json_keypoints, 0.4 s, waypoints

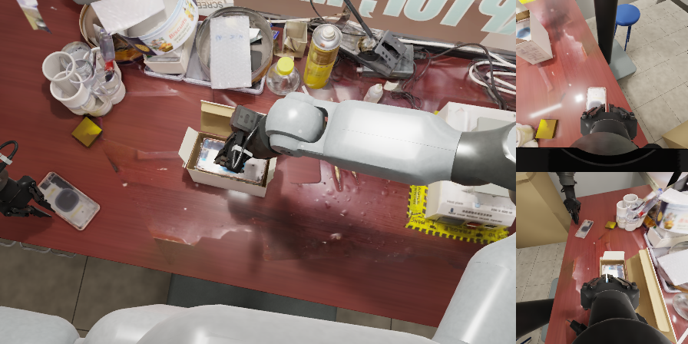R 385 115 133, -3 50 -86, 99 -8 -9, 8. L 232 488 49, -16 -31 -94, -90 44 0, 13. Camera 123 -13 1087, 25 4 -97, 14 -99 0
{"right": {"points": [389.1, 54.4, 237.0, 371.2, 115.9, 134.6, 398.7, 113.7, 132.2]}, "left": {"points": [250.6, 524.9, 161.4, 217.2, 494.8, 49.0, 246.6, 480.3, 48.9]}}

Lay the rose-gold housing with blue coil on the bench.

{"right": {"points": [380.1, 41.9, 236.6, 356.3, 89.9, 128.3, 384.4, 87.5, 124.8]}, "left": {"points": [250.7, 525.0, 161.6, 217.3, 494.9, 49.1, 246.9, 480.3, 49.0]}}
